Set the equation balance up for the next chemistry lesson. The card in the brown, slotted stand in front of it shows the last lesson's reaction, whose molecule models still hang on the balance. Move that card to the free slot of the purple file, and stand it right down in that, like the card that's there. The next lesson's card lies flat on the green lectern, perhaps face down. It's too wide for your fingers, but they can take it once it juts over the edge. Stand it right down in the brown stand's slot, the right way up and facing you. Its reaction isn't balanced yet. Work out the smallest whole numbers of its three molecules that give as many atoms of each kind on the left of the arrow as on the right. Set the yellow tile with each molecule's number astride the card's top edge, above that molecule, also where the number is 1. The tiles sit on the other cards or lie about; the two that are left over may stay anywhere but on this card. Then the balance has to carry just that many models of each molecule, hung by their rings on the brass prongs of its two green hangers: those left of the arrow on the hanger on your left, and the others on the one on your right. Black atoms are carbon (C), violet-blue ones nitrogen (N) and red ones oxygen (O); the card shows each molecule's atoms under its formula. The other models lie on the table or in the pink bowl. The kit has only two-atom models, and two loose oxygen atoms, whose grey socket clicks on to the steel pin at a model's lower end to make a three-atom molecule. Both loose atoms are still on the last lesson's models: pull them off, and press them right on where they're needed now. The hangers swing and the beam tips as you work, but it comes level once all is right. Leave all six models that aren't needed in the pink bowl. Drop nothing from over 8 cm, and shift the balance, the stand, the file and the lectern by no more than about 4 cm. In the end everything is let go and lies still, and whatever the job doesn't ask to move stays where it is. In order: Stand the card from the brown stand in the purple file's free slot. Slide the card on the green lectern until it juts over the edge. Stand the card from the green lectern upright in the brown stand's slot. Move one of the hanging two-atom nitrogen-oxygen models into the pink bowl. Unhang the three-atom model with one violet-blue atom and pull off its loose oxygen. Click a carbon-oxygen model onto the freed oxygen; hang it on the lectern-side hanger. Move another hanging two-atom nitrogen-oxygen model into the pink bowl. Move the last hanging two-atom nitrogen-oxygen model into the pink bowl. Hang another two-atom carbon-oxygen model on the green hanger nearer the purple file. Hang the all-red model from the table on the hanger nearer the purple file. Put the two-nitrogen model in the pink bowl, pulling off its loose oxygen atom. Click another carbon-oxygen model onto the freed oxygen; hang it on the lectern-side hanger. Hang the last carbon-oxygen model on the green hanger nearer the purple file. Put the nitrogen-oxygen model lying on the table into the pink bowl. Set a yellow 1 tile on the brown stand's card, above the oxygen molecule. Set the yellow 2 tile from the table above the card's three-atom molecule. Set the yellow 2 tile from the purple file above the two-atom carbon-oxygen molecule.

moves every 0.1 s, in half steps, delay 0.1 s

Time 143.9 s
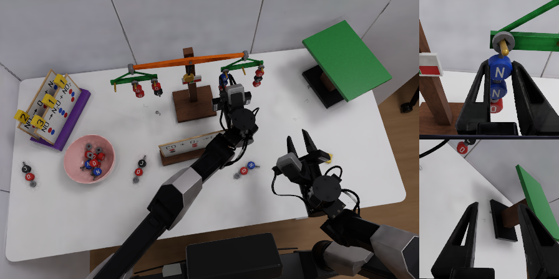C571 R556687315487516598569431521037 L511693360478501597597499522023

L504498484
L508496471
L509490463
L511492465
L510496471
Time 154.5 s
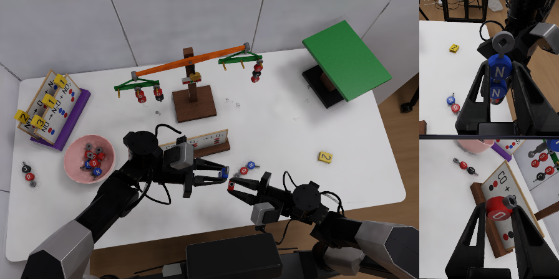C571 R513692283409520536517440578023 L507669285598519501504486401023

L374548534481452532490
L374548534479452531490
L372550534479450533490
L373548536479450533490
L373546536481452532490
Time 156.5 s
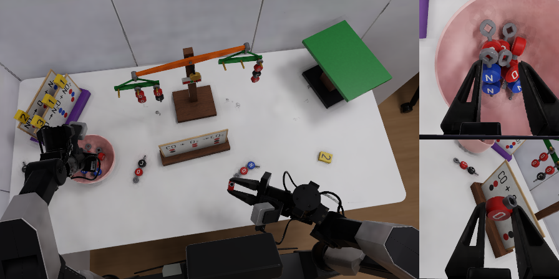C571 R513692283409521536517440578023 L411720309494591541599511490039

hold
hold
hold
L498470500
L500438500
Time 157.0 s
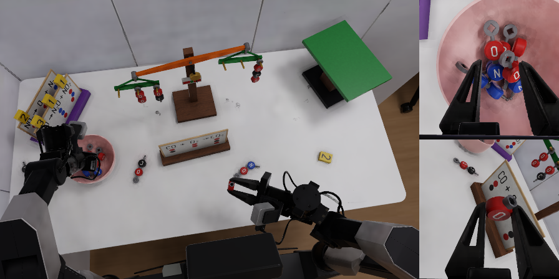C571 R513692283409521536517440578023 L411719309493591541599511491040

L532416513498506500500
L568416522492512501500
L607466518484524502500
L620518508475532502500
L615570487465536501500
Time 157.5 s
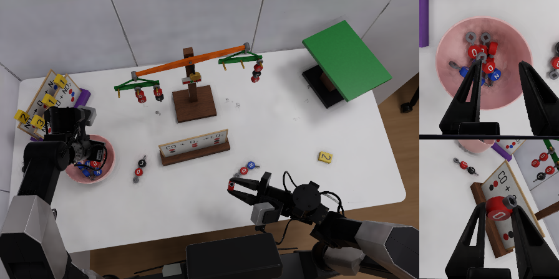C571 R513692283409521536517440578023 L424705311496594535597512481040

L604592481465536503500
L590600477457546504500
L584600476449554505500
L552562491467532501500
L522526499488510500500
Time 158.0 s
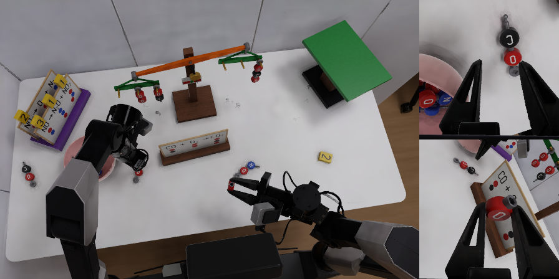C571 R513692283409521536517440578023 L446725307499600503584502446040

hold
L500496500
hold
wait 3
L502522498
L504544499502500498500
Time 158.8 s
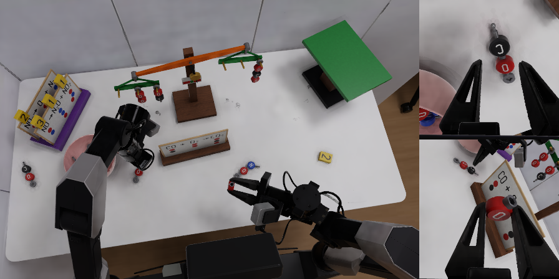C571 R513692283409521536517440578023 L447727306499600500583501444040

L503550496
L501546494
L502526498
L502512498
L502502500500500500461
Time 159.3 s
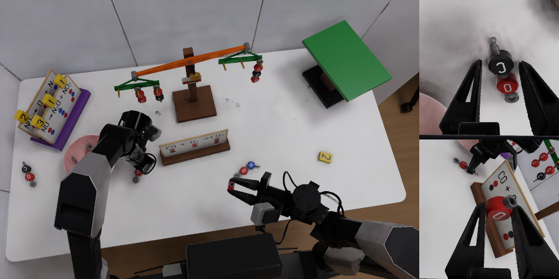C571 R513692283409521536517440578023 L447736306500600501583501444040

L502502500500500500461
L500502500500500500474
L502502500500500500478
L502500500500500500478
L502500500500500500478
L502480500
L502462500
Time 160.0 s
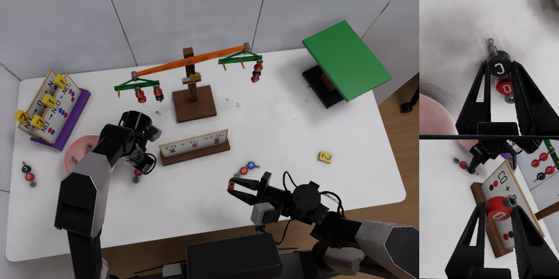C571 R513692283409521536517440578023 L447736306500600501583501444023

L501448504
L501444504
L501466504
L501486504
hold
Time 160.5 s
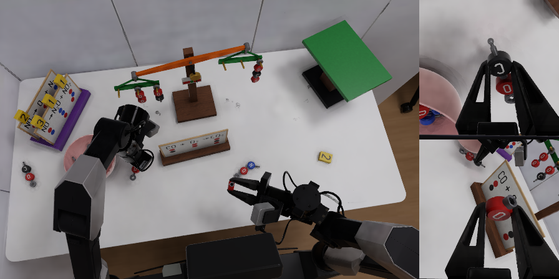C571 R513692283409521536517440578023 L447726306500600501583501444023

hold
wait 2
R454492524505494509490 L524464489499474482490
R410484547510490518490 L544428476499448464490
R383494566510488518490 L551400471498440455490
R379512567506488515490 L549390467496440455490
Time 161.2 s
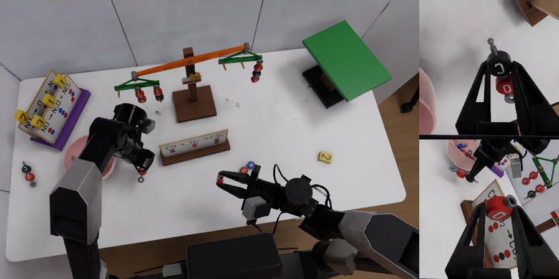C571 R503687287406509532520438576023 L454719303516599500592485465023

R379512569506488515490 L546390460488442456490
R379512569506488515490 L545388454484444455490
R424516548503494508490 L541386452478446454490
R469522522 L540386447475450452490
R493516505 L540400459468454453490
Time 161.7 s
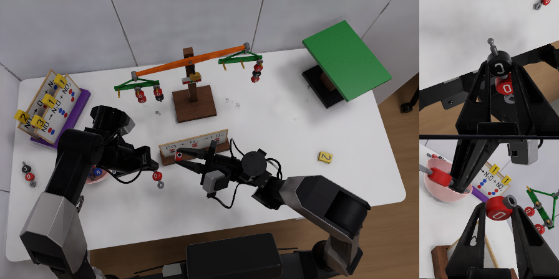C571 R480687300403496524521436574023 L466692292553585503583448520023

L541412472463458452490
L543434496458462453490
L543452512454464453490
L543474535452470455490
L542492547448476456490
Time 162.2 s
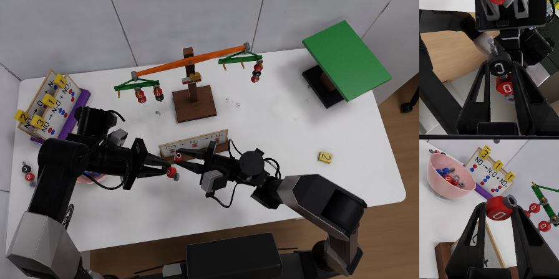C571 R479688300403497524520436574023 L478673289583556501541438566023

L537506552442482457490
L531510551440488457490
L516510531463494474490
L504510513491500493490
L498500500
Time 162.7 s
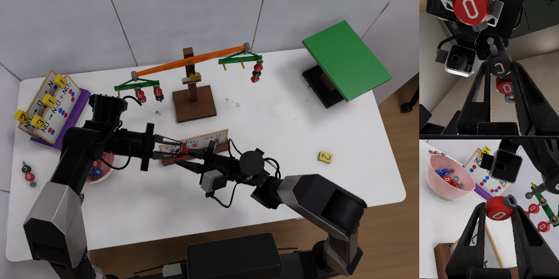C571 R479688300403497524521436574023 L486674299596527495515464592023

L498496500
hold
hold
R504496501498502500490
R508492501496504497490
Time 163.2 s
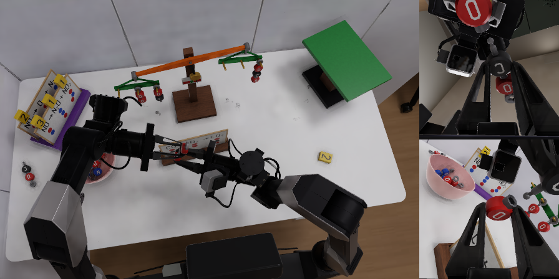C571 R479688300403497524521436574023 L485674298596527494516464592023

R508492501
R504490499
R502494500
hold
hold
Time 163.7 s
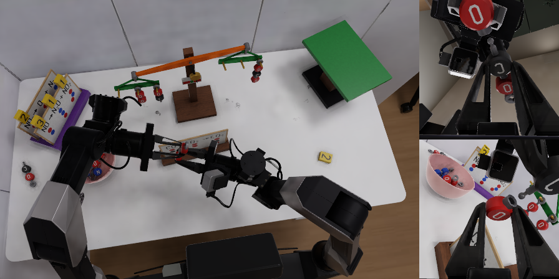C571 R480687300403498525521437575023 L485673298596527494516463592023

R502492502
R504486503
R504486503
R504486501
R504486501
R504486499
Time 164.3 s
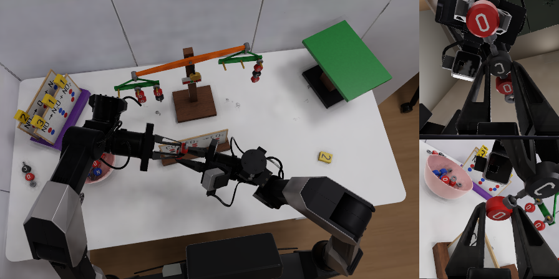C571 R480685301403498526521437575023 L485673298596527494516463592023

R506482499
R506480499
R504482501
R504482501
R506480501
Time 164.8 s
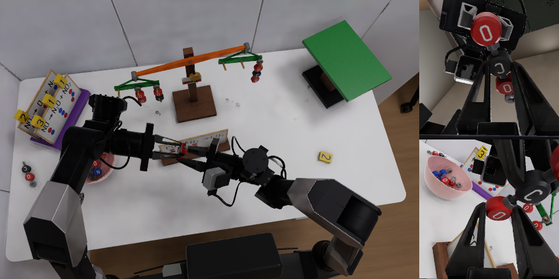C571 R481683301403500526520438575023 L485673298596526494516463592023

R506478501
R506474501
R508470501503500505490
R508472501503500505490
R510468503503502505490
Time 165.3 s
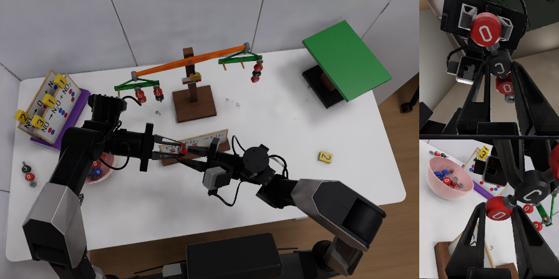C571 R481682300403501525519438576023 L486672298596526494516462591023

R510464501505502507490 L500504502
R510462501505502507490 L500504502
R510458501505502507490 L498504502
R510454501505502509490 L497506504
R510452501507502509490 L497506504
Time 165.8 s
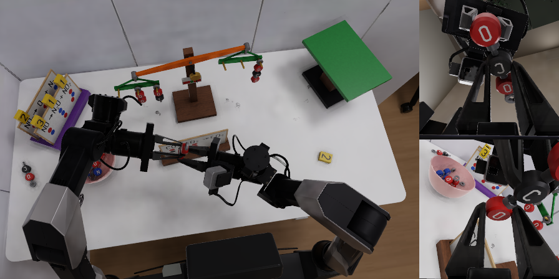C571 R482681300403504525518439577023 L486671298597525494516461591023

R510450501509502509490 L495508503
R510454501507500509490 L497508504
R510454501507502509490 L497508504
R512450502509502509490 L497510504
R514444502508502511490 L495510503
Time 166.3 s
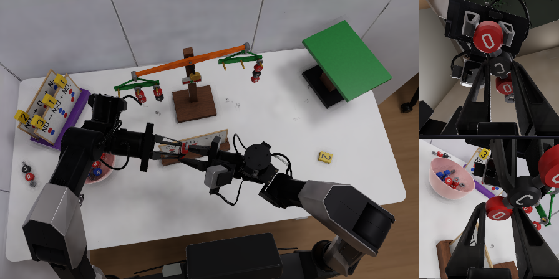C571 R482680300403504524517439578023 L486671298597525494516461591023

R512442502508502511490 L495510503
R512444502510502512490 L495512505497496504490
R512446504510502514490 L495514505497496506490
R512448504510502514490 L495516505497498506490
R512450504510502514490 L495516505497498506490
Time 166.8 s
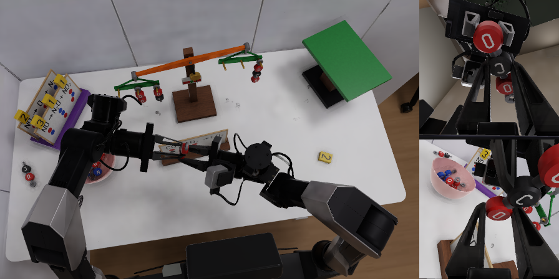C571 R482679299403505524516440578023 L486670297597524493516460590023

R511450506510504512490 L495518507495496505490
R511450506510504512490 L495518507495496505490
R512450504510504514490 L495518507497496506490
R512450504510502514490 L495516507497496506490
R512450504510502514490 L495516505495496505490
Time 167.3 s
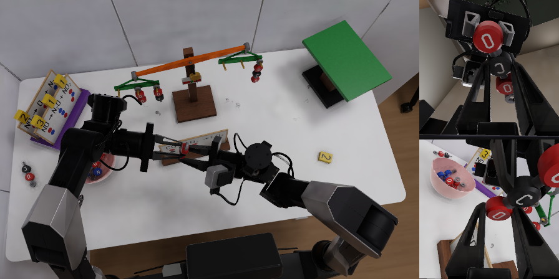C571 R483679299403505524516439578023 L486670297597524494516460590023

R505466505507502509490 L495518505495496505490
R501478504505502507490 L495518507497498506490
R499486504505502507490 L495518507495498505490
R499484504505502507490 L495516505495496505490
R497488504503502507490 L495514503495496503490
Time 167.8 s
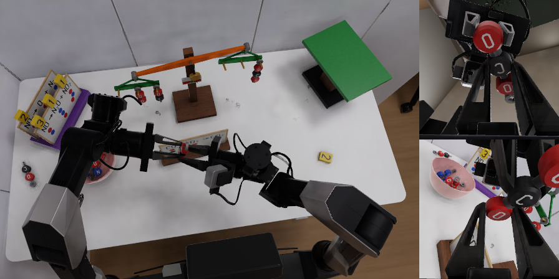C571 R482679300403505524516439578023 L486671298597525494516460590023

R498490502503500505490 L498510502
R498494502 L498510502
R496498499 L500506502
R496502499502500502490 L500506500
R496506499 L500504500
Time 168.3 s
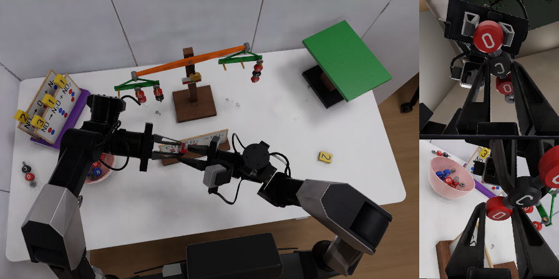C571 R481680300403504525517439578023 L485672298597526495515461591023

R496504499
hold
hold
hold
hold
R500500500500500500515
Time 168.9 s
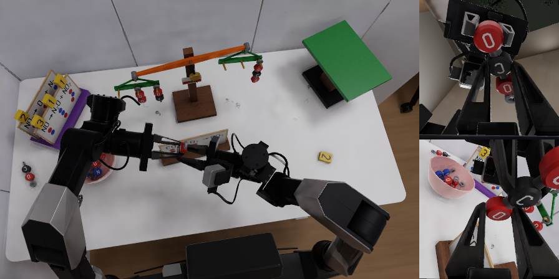C571 R481681301403504525517439578023 L485673299596526496515462591023

R500500500500500498515
R500500500500500498513
hold
hold
hold
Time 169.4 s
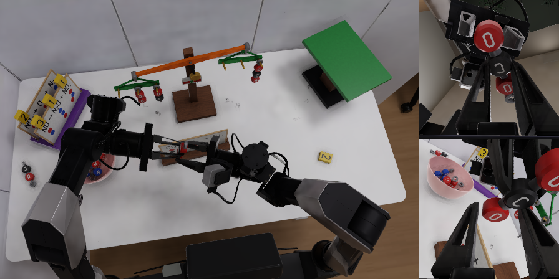C571 R481681301403504525518439577037 L485673298596526495515463592023

hold
R538498489
R576498481
R597480474493498507500 L519502479498508500490
R599460472486498514500 L537506455496514501490
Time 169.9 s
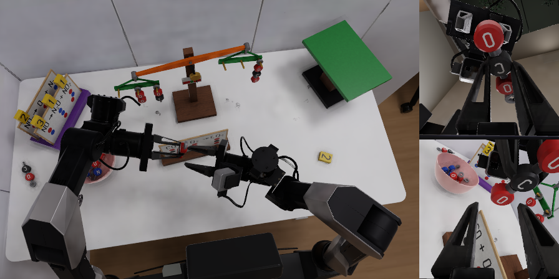C571 R489682298403505523516441579037 L485673298596526495515463592023

R565430471467494530500 L532506462498510502490
R533408470451488541500 L513500482
R511438481472492528500
R505480493495498507500
hold
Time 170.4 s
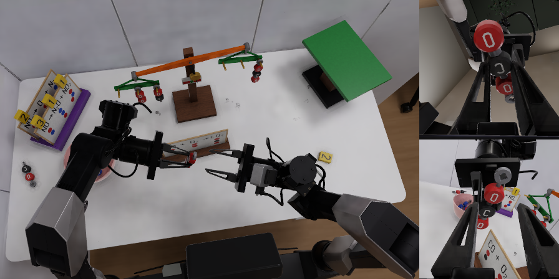C571 R500667292402488518521467592037 L490674293596527489521464591023

hold
R498504500
R498506500
R500504500
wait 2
R500504500
R498504500
hold
R483504504500498498500
R473508506499498496500
R467508507499498494500
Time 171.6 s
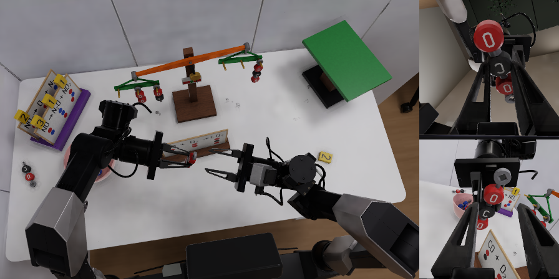C571 R499667292402489518521467592037 L490674293596527489520464591023

R469510504499498494500
R482506501
R484506502
R483504504
R481502503
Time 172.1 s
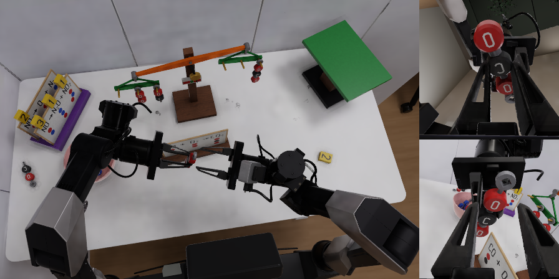C571 R494668293402491517519467592037 L490674293596527489520464591023

R482504501
R482502501
R484504502
R490504501
R496504499
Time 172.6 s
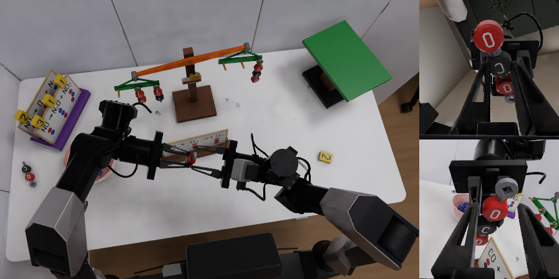C571 R490667294402492517519467592037 L490674293596527489520464591023

R498502500500500500462
R498502500500500500462
R498502502500500500476
R500502502500500500477
R500502502500500500477
R498502502500500500477
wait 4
L500500500498500500516
L500500502498500500516
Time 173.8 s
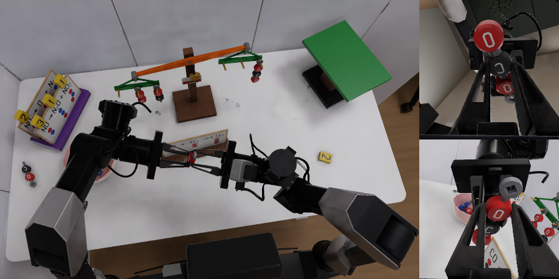C571 R490668294402492517518467593023 L490674293596527490520464591023

L500500500500500500514
hold
hold
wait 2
L467492505
L432482508
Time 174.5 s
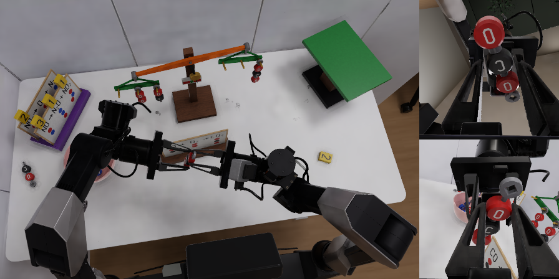C571 R490668294402492517518467593023 L489673292596527489521464591038

R516508541493526493490 L415500528525496506500
R533518582488552488490 L414526538553496514500
R543520595486560486490 L412536534564498521500
R547512596488562488490 L413536526565500524500
R546512598486562488490 L411534517565506526500
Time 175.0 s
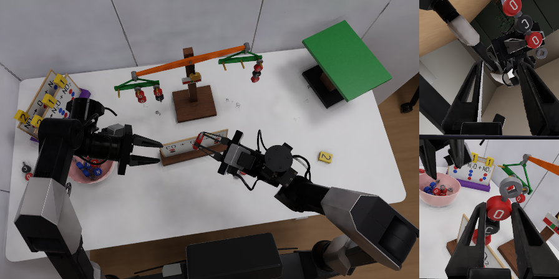C571 R495673309413503549546471584023 L470677298592539500528434570038

R544516597484562486490 L409534513564508530500
R542518599484562486490 L406536506558510533500
R540522599484562486490 L405534502560514535500
R538532601484562486490 L402532496555520536500
R538532601484560486490 L400532489553522538500
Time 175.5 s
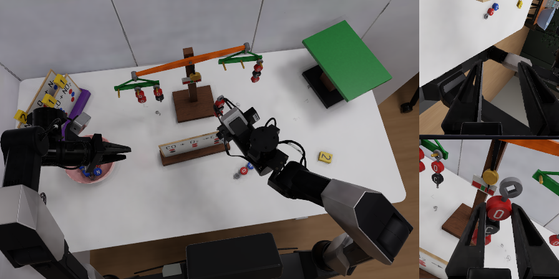C571 R508675333454519586582473550023 L448686300579558517555419519038

R519534588488542488490 L402534482547524541500
R505532576491524493490 L401532473544528543500
R500528544495512495490 L404530468540534544500
R501518520496506497490 L405530462536536544500
R501512504 L408532462530542543500
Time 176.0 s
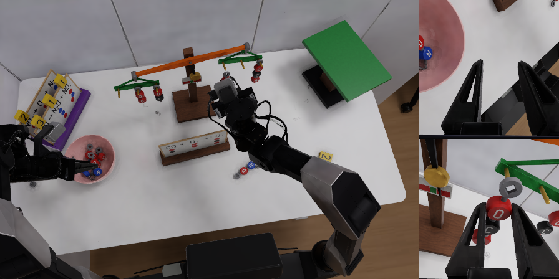C571 R511680349479528594591470529023 L424694294560576525579448467038

L410534467526544544500
L415538475522548544500
L418542482518550543500
L418546496516550541500
L419550504512552540500
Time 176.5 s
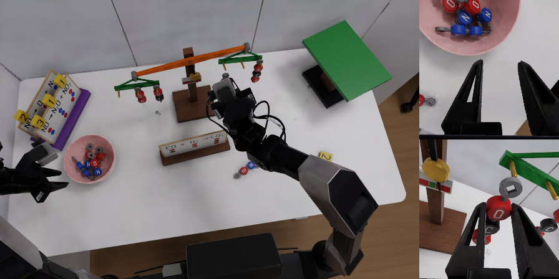C571 R511682349480530593590469530023 L403703288537590522565491425038

L419552512508554542500
L421554517506556541500
L420554521502556541500
L420552521498556540500
L420550519494558538500
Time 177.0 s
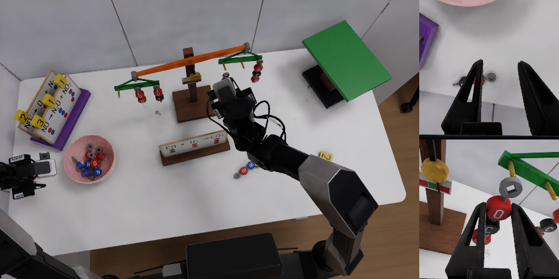C571 R511682350480529593591469529023 L383715291511598515517513402038

L418548518491560537500
L417546516487558536500
L417546514485558536500
L450530509491532521500
L483512504497506506500
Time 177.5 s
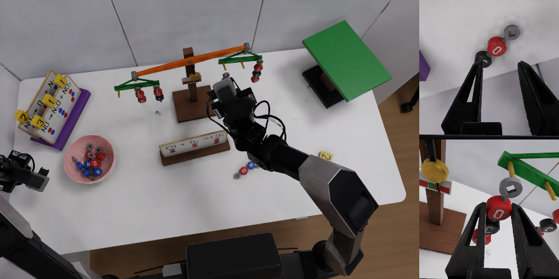C571 R511681350480529593591469529023 L364726295485599507463501407038

hold
hold
hold
R499506504
R499510510
R498512516
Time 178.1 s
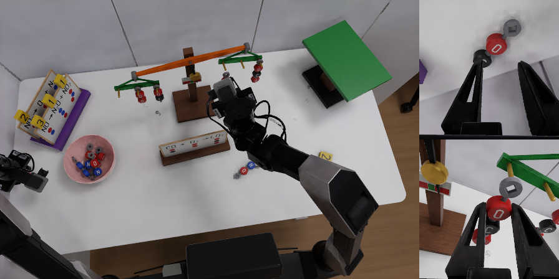C571 R511681350480528594591470529023 L363727295484598507461500408038

R495514518
R493512517
R494512515
R496510516
R495510518
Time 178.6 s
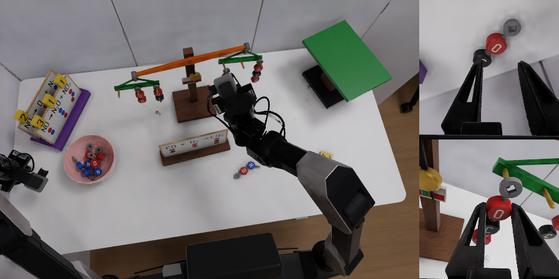C571 R511681353480528594591471528023 L363727295484598507462500408038

R498508514
R501506508
R501504504
R498504502
R498504502
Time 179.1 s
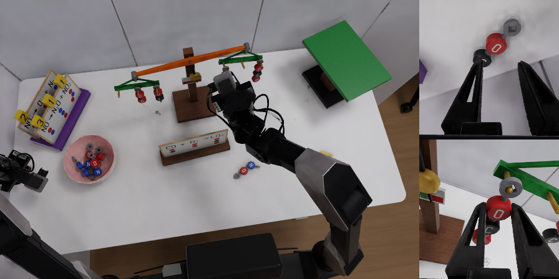C571 R511682355480529594591471529023 L363727295484598507462500408038

hold
hold
R498504502
hold
hold
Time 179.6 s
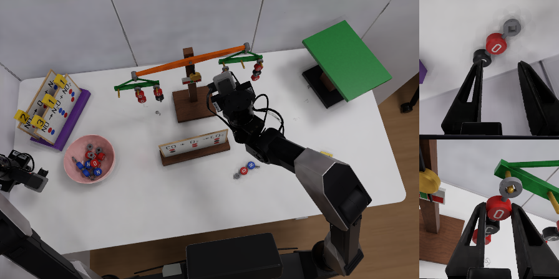C571 R511682355480529594591471529023 L363727295484598507462500408038

hold
hold
hold
hold
hold
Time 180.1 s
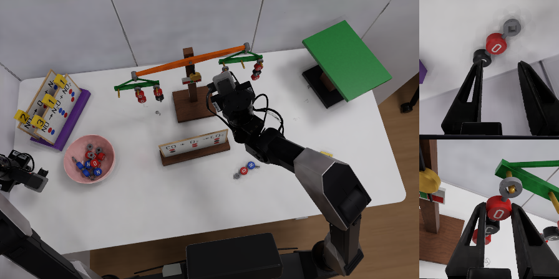C571 R511683355480529594591471529023 L363727295484598507462500408038

hold
hold
hold
hold
hold
